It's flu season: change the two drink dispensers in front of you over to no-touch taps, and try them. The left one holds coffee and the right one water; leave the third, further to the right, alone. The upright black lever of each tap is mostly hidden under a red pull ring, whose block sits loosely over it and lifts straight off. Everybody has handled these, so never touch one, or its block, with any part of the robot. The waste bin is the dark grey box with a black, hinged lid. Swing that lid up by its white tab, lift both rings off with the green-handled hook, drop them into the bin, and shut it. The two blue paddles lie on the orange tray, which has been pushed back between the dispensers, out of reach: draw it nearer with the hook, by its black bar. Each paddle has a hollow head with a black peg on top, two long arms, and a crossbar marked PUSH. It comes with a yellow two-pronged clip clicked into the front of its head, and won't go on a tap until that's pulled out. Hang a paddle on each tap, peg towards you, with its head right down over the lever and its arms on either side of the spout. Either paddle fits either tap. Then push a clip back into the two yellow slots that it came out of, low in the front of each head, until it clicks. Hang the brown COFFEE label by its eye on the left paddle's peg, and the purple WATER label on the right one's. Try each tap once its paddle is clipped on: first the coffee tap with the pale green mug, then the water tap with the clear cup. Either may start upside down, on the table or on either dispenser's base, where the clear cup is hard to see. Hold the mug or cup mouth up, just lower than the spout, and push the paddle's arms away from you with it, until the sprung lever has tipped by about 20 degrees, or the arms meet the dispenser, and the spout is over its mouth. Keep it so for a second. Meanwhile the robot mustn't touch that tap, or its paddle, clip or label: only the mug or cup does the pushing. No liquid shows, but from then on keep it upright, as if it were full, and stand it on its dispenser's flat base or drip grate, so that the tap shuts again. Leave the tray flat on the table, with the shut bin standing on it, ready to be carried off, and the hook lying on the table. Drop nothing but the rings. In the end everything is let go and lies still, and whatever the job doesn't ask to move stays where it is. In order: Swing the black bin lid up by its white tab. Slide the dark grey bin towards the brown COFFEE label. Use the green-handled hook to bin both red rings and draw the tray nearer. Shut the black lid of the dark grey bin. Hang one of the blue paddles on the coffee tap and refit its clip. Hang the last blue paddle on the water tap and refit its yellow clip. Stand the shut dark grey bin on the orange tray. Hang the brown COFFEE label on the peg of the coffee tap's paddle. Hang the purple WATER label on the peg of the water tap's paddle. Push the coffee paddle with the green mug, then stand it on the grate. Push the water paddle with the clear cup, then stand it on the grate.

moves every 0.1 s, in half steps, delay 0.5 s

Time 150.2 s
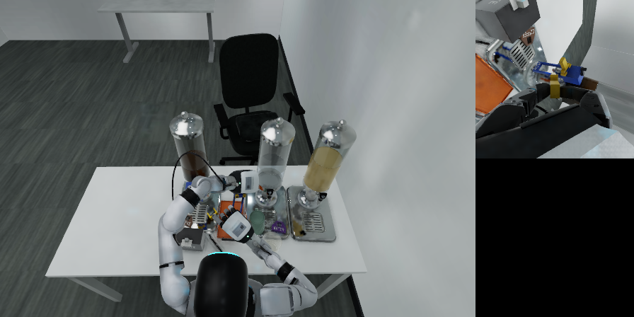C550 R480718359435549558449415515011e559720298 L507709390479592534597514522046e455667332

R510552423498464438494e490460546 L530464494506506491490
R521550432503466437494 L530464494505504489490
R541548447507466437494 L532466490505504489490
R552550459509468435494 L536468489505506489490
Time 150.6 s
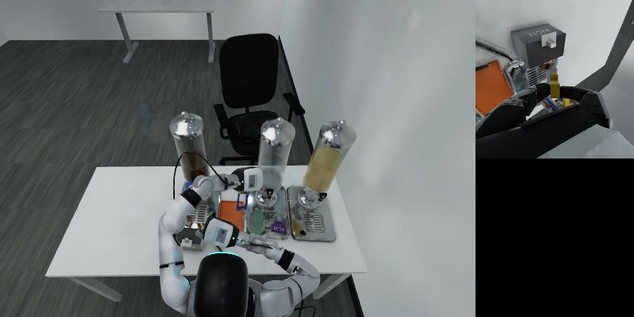C550 R470723345446573542419441498011e561712308 L512703391484590540598509519046e456666332

R566546472512468436494 L535470488504504492490
R574542488514472437494 L537472487504506492490
R580532500519474436494 L537474487503504491490
R583524508523474438494 L535478488504504492490
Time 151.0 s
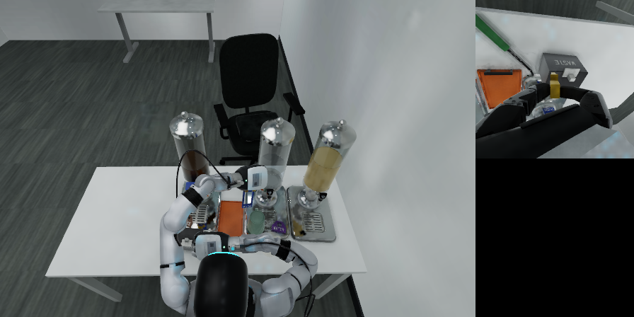C550 R471731334466587535406471480011e559705315 L516698390488590543599505516046e457664332

R589514519526476439494 L540486484505506494490
R593508528527478440494 L542492483505508494490
R594498537530478441494 L540502484508508494490
R594490542532478441494 L535510488509508496490
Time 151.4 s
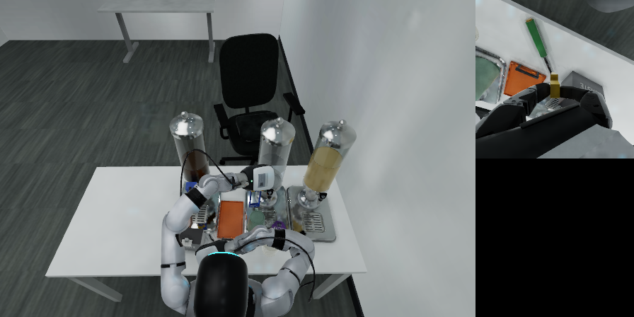C550 R483740329498591542411517458011e555694323 L523693387495589546599500512046e460663331

R595482549536478443494 L532522493513508498490
R594478552537478445494e485468503 L528528495512506499490
R595474553539476444494 L525534497514506500490
R596470558541476443494 L520536498514508503490e499536513
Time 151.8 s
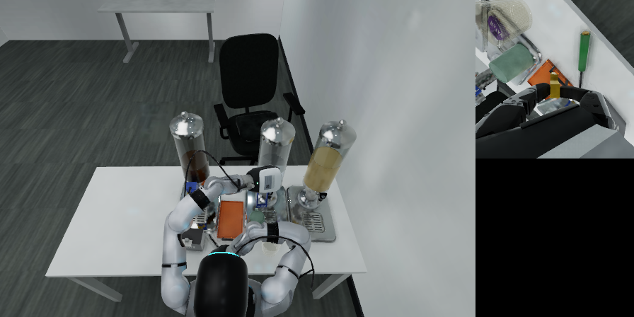C550 R496742331518579558430552451011e551685327 L529691384499588548600497508046e461663331

R598466564543476443494 L514538503516508501490
R599466565545476445494 L514534503516508501490
R586470562540478453494 L512522504514506500490
R575472555536482461494 L511518502513506501490
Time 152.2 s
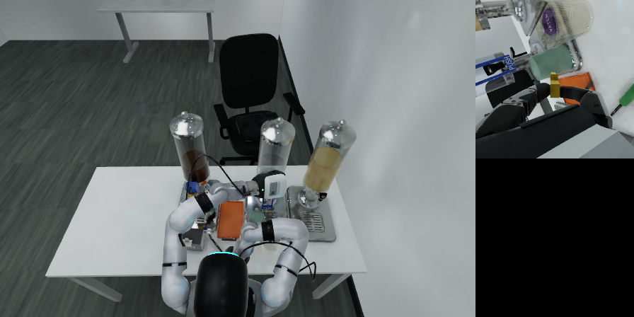C550 R515740341531552580464584459011e547677328 L536695382502585553600495503046e462666332

R553480541527488472494 L507516503510504500490
R542484532520492479494 L506512501507502500490
R524488520511498488494 L506504501
R515490514507502493494e501492497 L504500499
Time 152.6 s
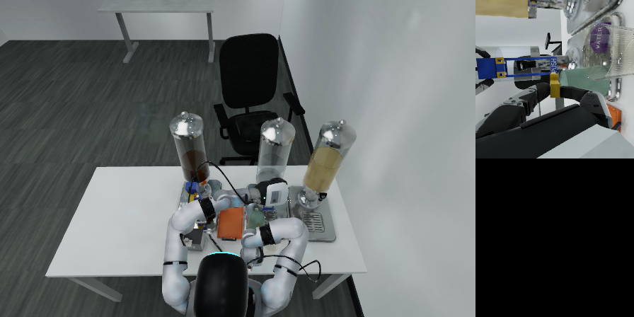C550 R530735350529521594499598478011e547675328 L538703381503581558600498498046e461672334

R508492509
R506492508
R507492507
R506492508
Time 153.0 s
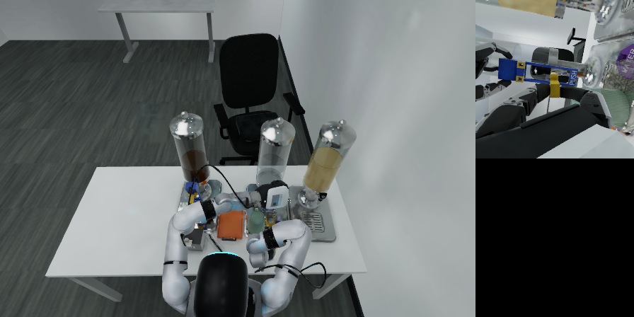C550 R539733356521504598516598493011e549676327 L539706382504579561600499496046e461674335

R506494505
R505496504 L501496502
L501496502
hold
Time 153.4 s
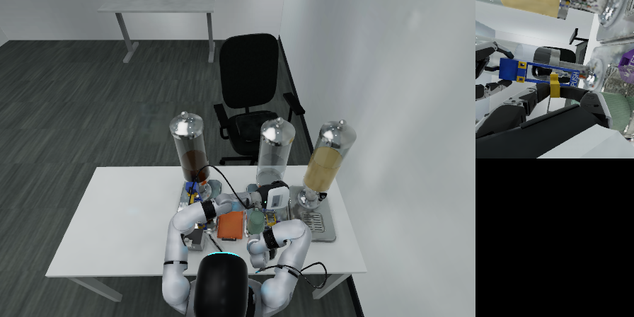C550 R539732356521502598518598494011e549676327 L539706381504579562600499496046e462674335

hold
hold
hold
L496502515
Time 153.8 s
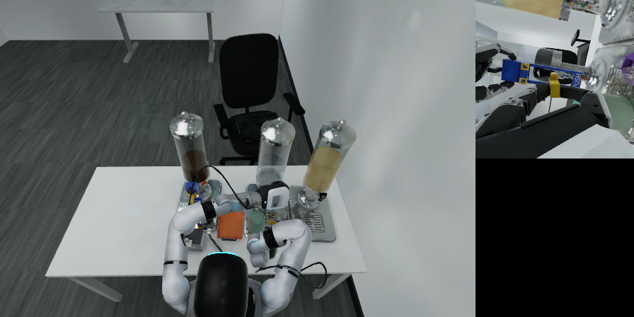C550 R540732357522501598518598495011e549675327 L539707381504578562600499496046e461674335

L493504529
L495506535
L496510532
L499508527
L499504527502500503490
L500514517
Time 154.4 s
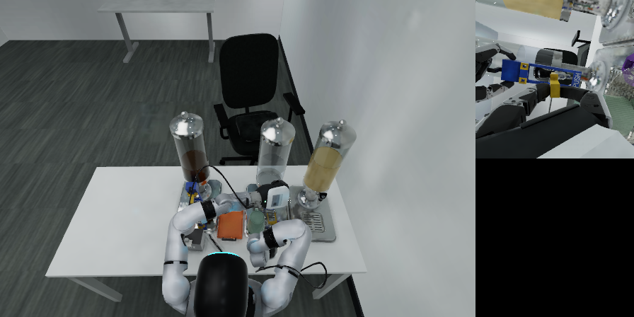C550 R540731357522501598518598495011e549675327 L539706383505578562600497496046e462674335

L498524511
L499532506
L501540504
L499540506
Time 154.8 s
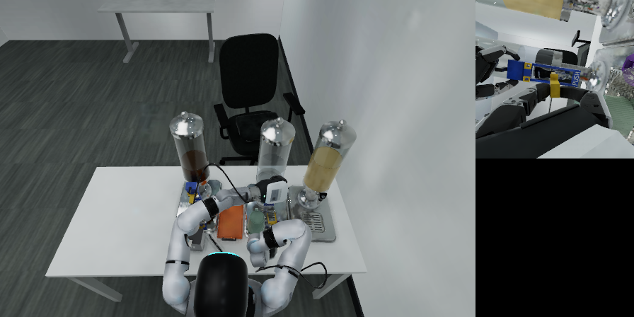C550 R540731357522501598518598495011e549675327 L539707388505578562600496496046e465675335

L501536504
L501528504
L499520503
L498518504
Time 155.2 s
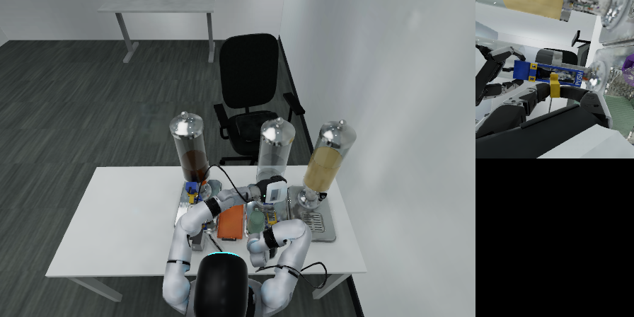C550 R540731357522501598518598495011e549675327 L539711390505578563600497496046e467677335

L498518501
L499520503
L499520503
L499518503
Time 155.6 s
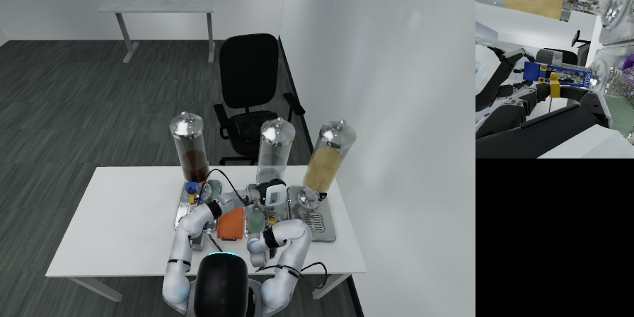C550 R540731357522501598518598495011e549675327 L540716391505578562600497496046e467680335

L498512501
L498506501
L498504501
L498504501
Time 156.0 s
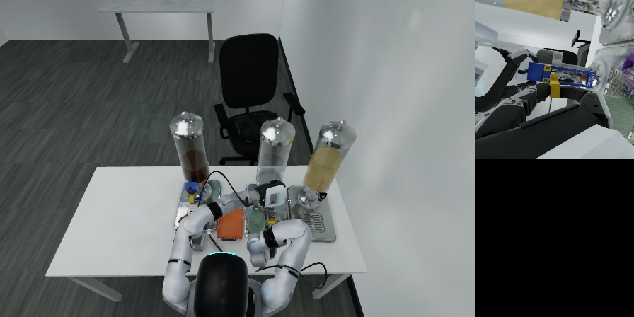C550 R540731357522501598518598495011e549675327 L540719391505578562600497496046e467682335

L498504501
hold
hold
hold
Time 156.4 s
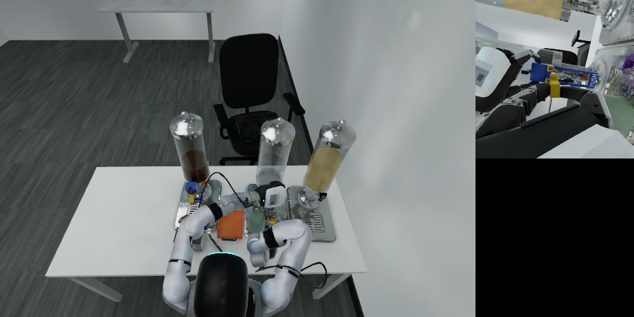C550 R540731357522501598518598495011e549675327 L540720391505578562600497496046e468683335

hold
hold
R498500501 L500500500501498502533
R499500503501500502494 L500500500501498502533
R499500506 L498500501501500502525
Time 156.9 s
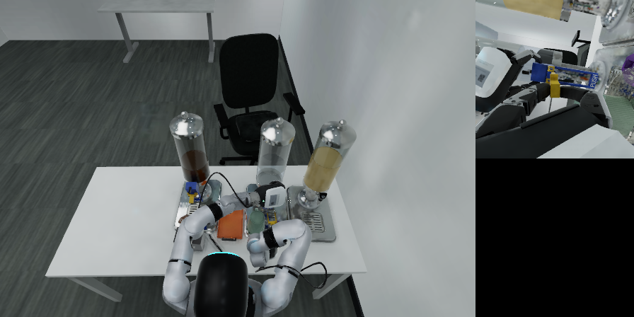C550 R540731357522501598518598495011e549675327 L540721391505578562600497496046e468683335

R497500507501502504494 L503500493498504501506
R495502511502502506494 L503502493
R495502511503502508494
R495502513505502507494e497492499 L500494493
R495500513503502505494e494488499 L499488488
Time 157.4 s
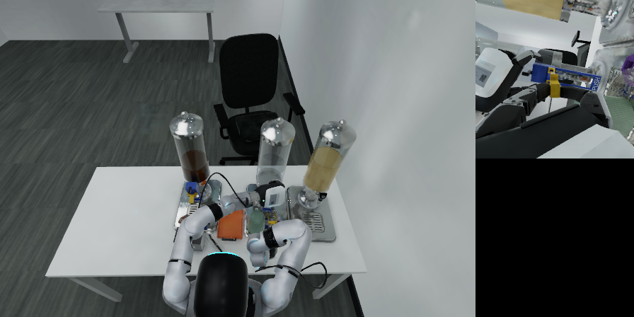C550 R540731357522501597518598495011e549675327 L539721392503577564600498498064e468683335

R495500513503502505494 L502466467
R496502512 L505448451
R495500513503502505494 L482432446494488492500
R495500513505502507494 L455428453491476487500
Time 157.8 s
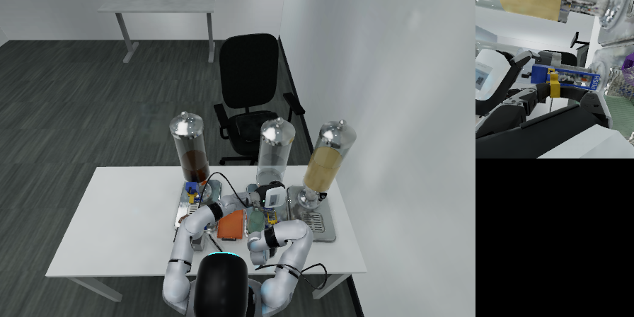C550 R540732358524501597516599495011e550676327 L539721391504577563600499496065e468682335

R496500512505502507494 L421448467486460480500
R495500513505502507494e499492498 L401470476482452478500
R493500515505502507494e496490501 L391506483482446478500
R496500515505502507494 L390526486484446480500
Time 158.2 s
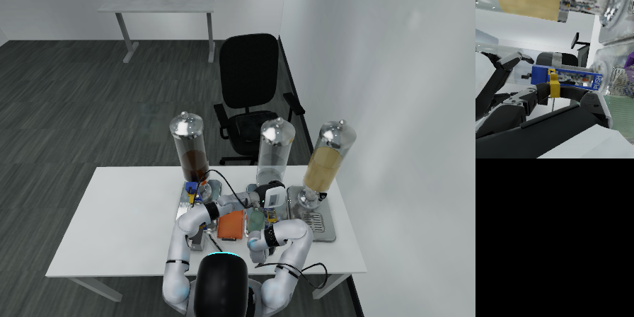C550 R540732360525501597514599496011e549674327 L537715388501577564600500498065e463679335

R497502514503502505494 L394540488485446481500e446556481
R496498515505502504494 L397544491489448484500e454558479
R493500515505502507494 L400542489489446484500
R492500513505502507494 L398540486491444484500
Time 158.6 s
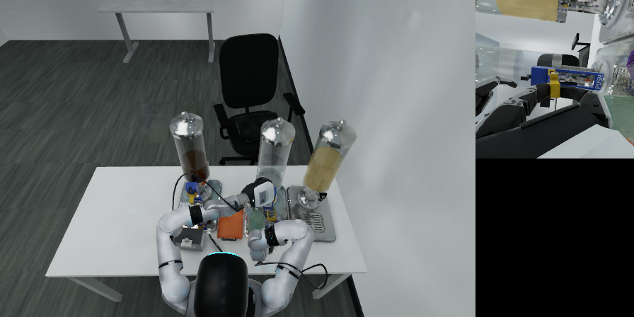C550 R539732362527500596511599497011e550675327 L521708384492582557597493525065e449678334

R493500515505502507494 L400542472487444482500
R493498515505500507494 L401542462486444483500
R491500516505500507494e497494499 L405548447481446484500
R493498515505500507494e497492499 L410550440479448483500
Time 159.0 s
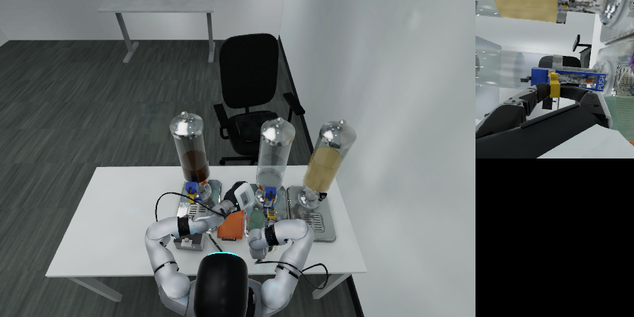C550 R540732363528499596509600498011e550674326 L503718383482589542584491553065e440686330

R494500512503502505494 L428546445483458485500
R496498512503502505494 L443542457486466487500e480532468
R496496512 L465530471492478491500e486528476
R495496511 L476518483497486495500
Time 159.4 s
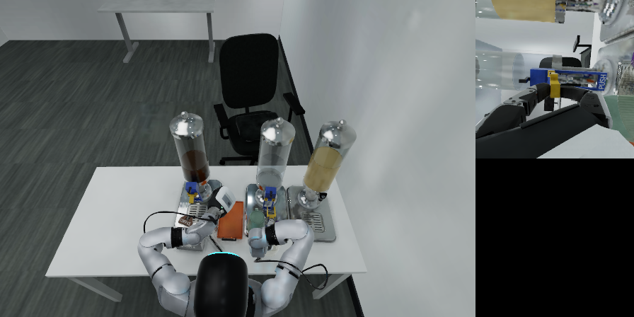C550 R539733365530499596506600499011e550674326 L482728378477595522556494583065e433693325

R494494509 L491500494502494496500
R495494506 L498498497
R495496506 L503496498
R495496506 L503496498
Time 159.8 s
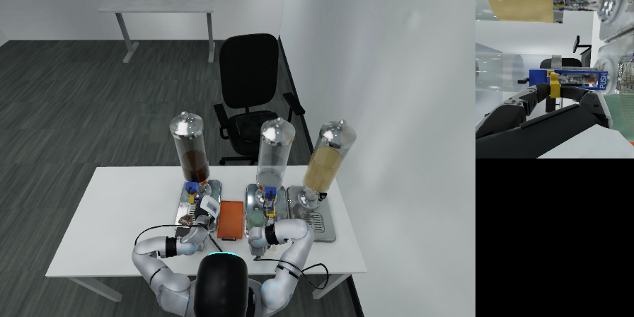C550 R539733366531499595504600500011e550673326 L469737370479598505533502594065e429697320

R495496506 L503496498
R495498503 L503498498
L504498499
L503498501
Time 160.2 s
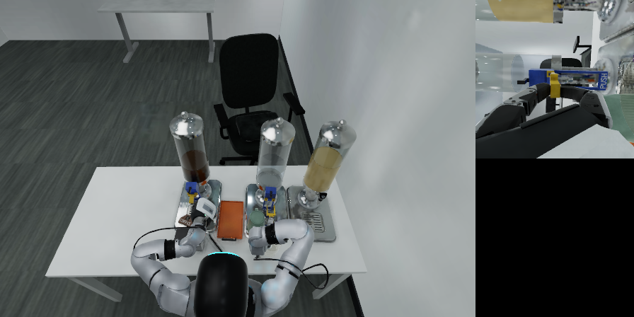C550 R539733367531499595503600500011e550673326 L465739368481598501526504596065e427699318

hold
hold
hold
hold
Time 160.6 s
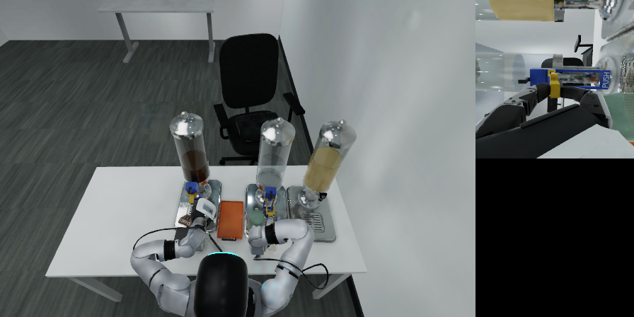C550 R538732367531498595503600501011e550673326 L466739368482598501527504596065e427699318

R496498505498504501494
R491494511497506502494
R489492512494510502494
R490490514493510500494
R496494512496508501494
R504498509
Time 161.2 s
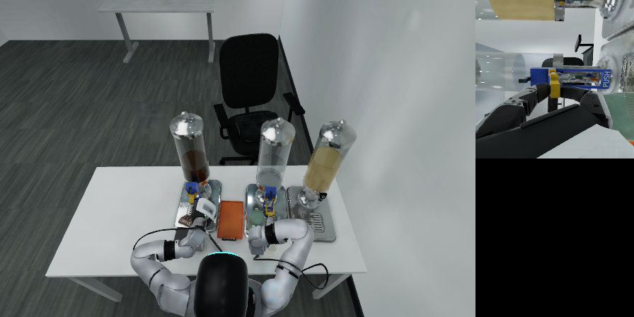C550 R538732368530498595503600501011e550673326 L466739368482598502527503596066e427699318

R508498509
R510498510
R511500509
R510500510
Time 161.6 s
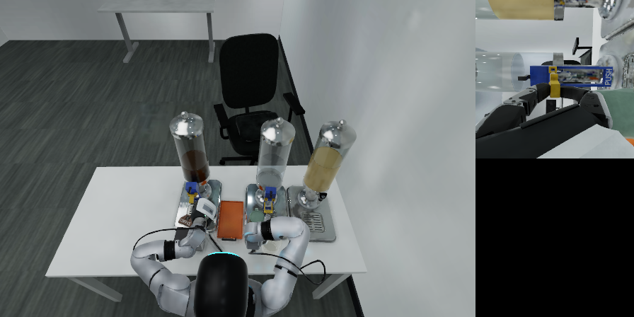C550 R536731370534500594502600499011e547672328 L466739368482598502527503596066e427700318

R507496514e496490498
R504496517499502498494e493486500
R502496513
R502498513499504498494
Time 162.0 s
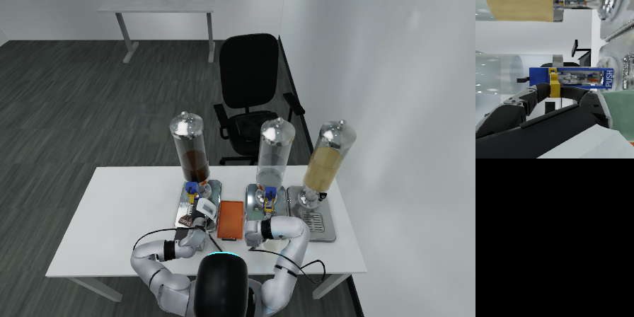C550 R537731371536501593501600498011e547672327 L466739368482598502527503596066e427700318

R504496512
R501496509
R502496503
R501498502
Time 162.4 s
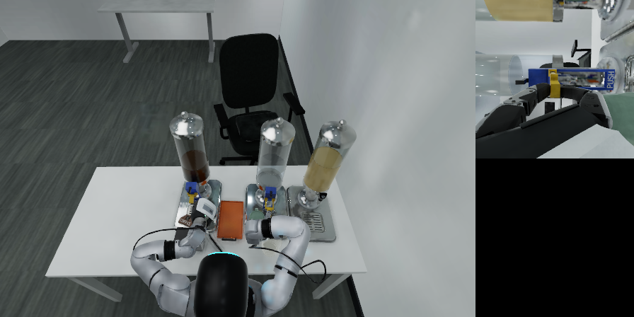C550 R537731373536502593501600497011e546671327 L466739368482598502527503596066e427700318

R502498503
R504498502
R501498502
R501498502
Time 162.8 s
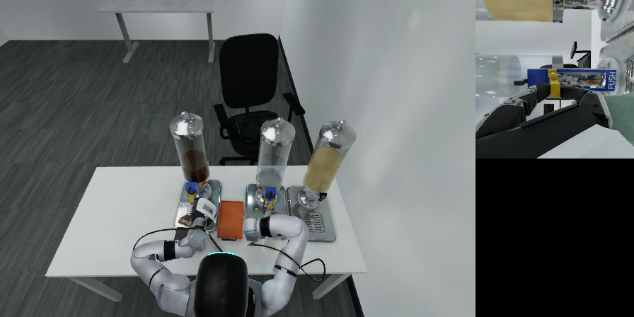C550 R537731375538502593501600497011e545671328 L466739368482598502527503596066e427700318

hold
R502498511
R504498519501498502494
R505498525
R504498527503496501494
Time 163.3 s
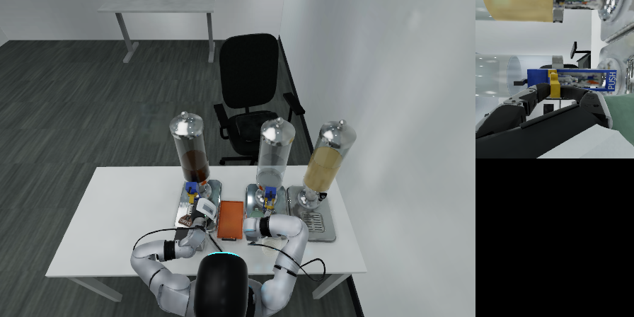C550 R537731375538502593502600497011e545671328 L466739368482598502527503596066e427700318

R503498518
R503498518
R501500516
R503500518503498501494
R503500518
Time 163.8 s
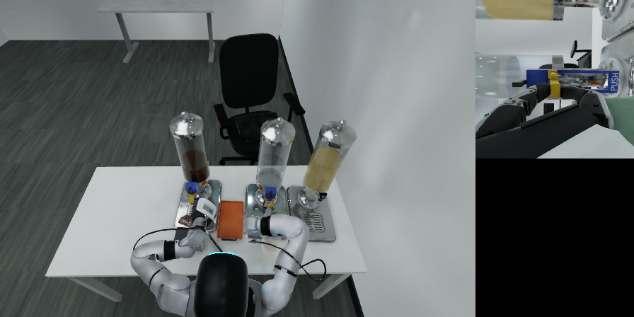C550 R538731378537502593501600497011e546670327 L466739368482598502527503596066e427700318

R501500519e489484498
R503500518503498501494e484480499
R502504511
R504502509
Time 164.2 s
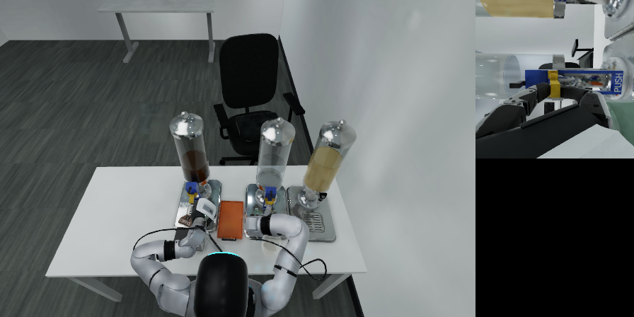C550 R538731380536502593502600498011e545670327 L466739368482598502527503596066e427700318

R506500508
R506498508
R506498508
R506498508
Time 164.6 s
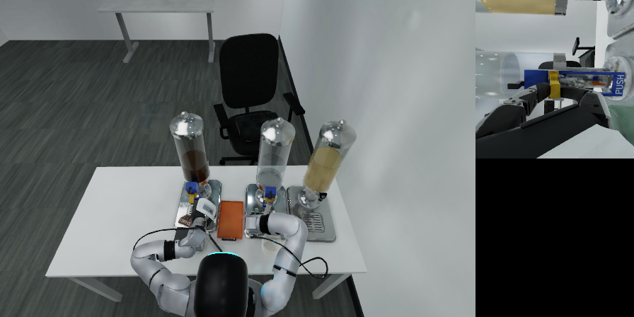C550 R538731382534501594503600498011e544668327 L466739368482598502527503596066e427700318

R506498508
R506498508
R504498509
R506498508
R506498508
R506498508
R506498508
R506498508503502501532
R506498508503502501532
R505498507504502499520
R503502501502500499505
R499502491
R495504482
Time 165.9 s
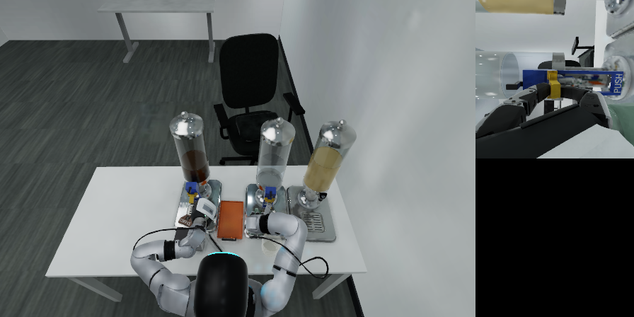C550 R538731383534502594502600497011e544667327 L466739368482598502527503596066e427700318

R488504465e492490498
R482504456e490490500
R481504452
R486506459
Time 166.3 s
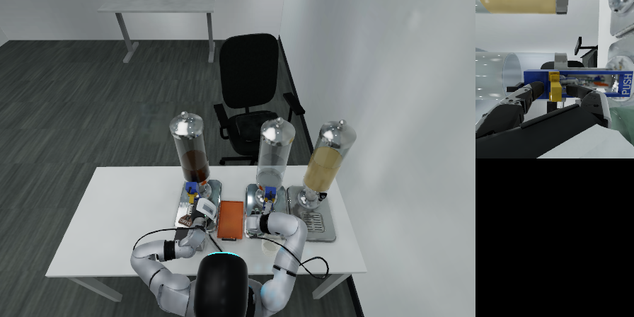C550 R538730384534499594502600500030e543668327 L466739368482598502527503596066e427700318

R487502470
R489500476
R491500480
R490502478
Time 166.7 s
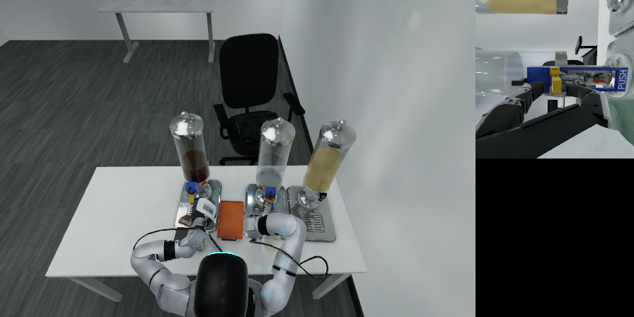C550 R537731379534499594502600500030e543667327 L466739368482598502527503596066e427700318

R489502481
R489500481
R489500481
R493500486
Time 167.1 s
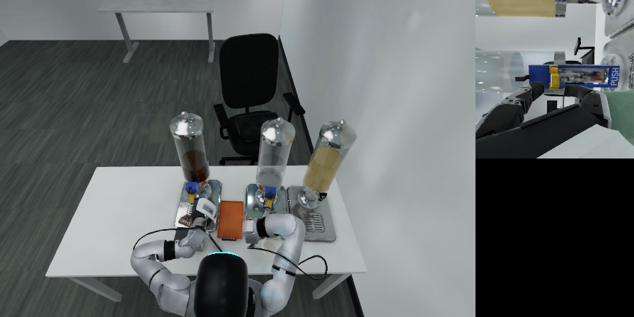C550 R535731374535499594502600500031e542667328 L466739368482598502527503596066e427700318

R494502492
R497502495
R497500495
R497500495
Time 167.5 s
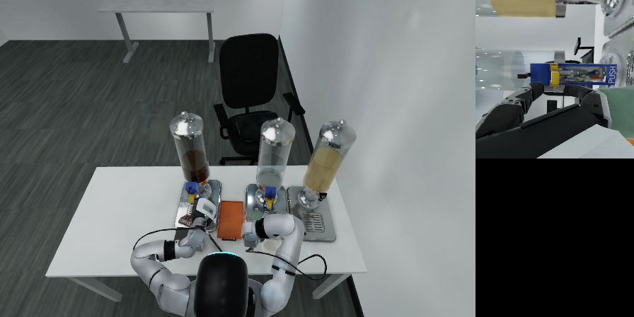C550 R534731372535499594502600500031e541667328 L466739368482598502527503596066e427700318

R497502495
hold
hold
hold
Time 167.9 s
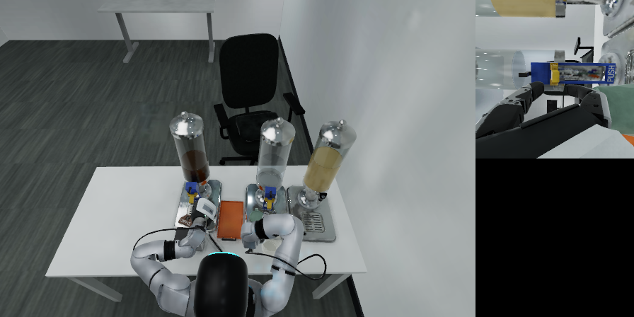C550 R534731371535499594502600500031e541666328 L466739368482598502527503596066e427700318

hold
L495506493502496499521
L491514487502492496521
L484528477503486491512
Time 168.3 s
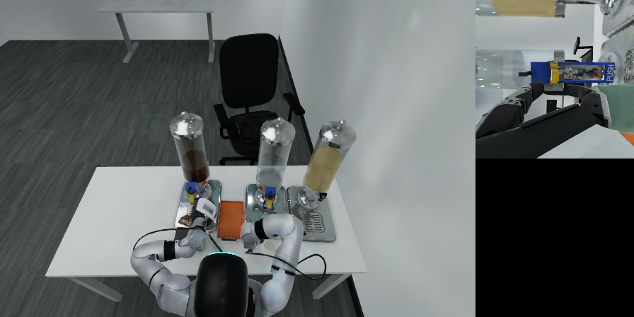C550 R533731370534500594502600500031e541666328 L466739368482598502527503596066e427700318

L480538468505480487500
L477538467507478485500
L481530472508480487500
L486520480506486491500
L493516486504492492500
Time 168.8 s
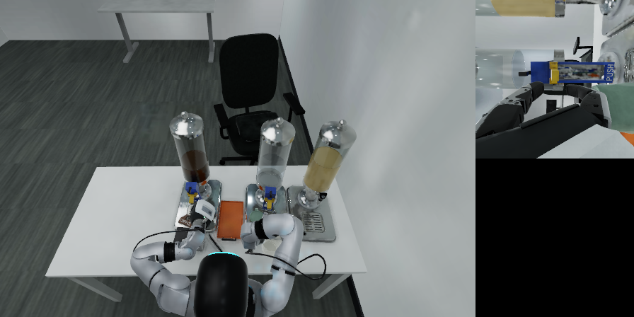C550 R533731370534500594502600500031e541666328 L465740367482598502525503597083e427701317

L494510492
L497506495
hold
hold
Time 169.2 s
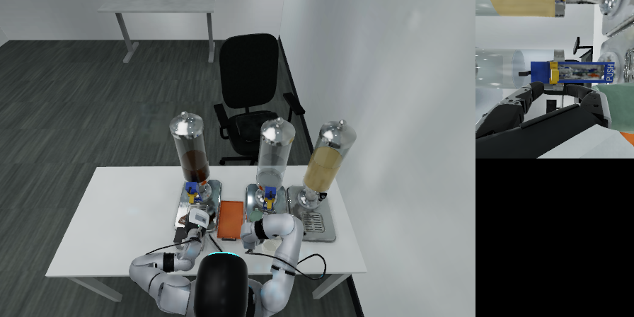C550 R533731370534500594502600500031e541666328 L460748360490600502511499599084e426707311

hold
hold
hold
hold
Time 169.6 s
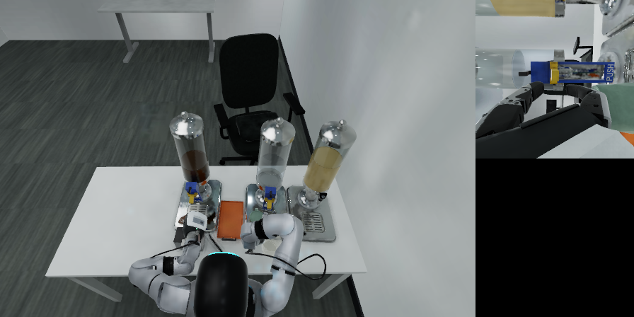C550 R533731370534500594502600500031e541666328 L460749359493600503508497600084e425708309

hold
L500516500
L498530501
L496532501
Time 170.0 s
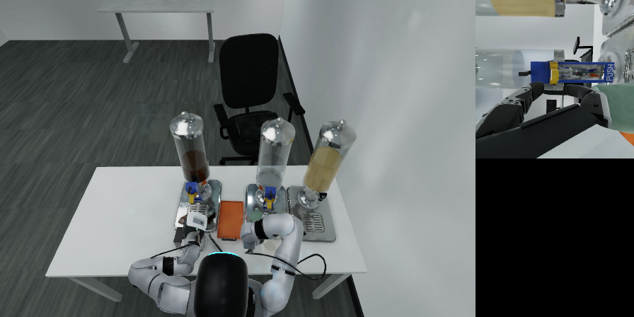C550 R533731370534500594502600500031e541666328 L459749359493600503508497600084e425708309

L494530499
L497526499
L497526499
L497524499
L497522499
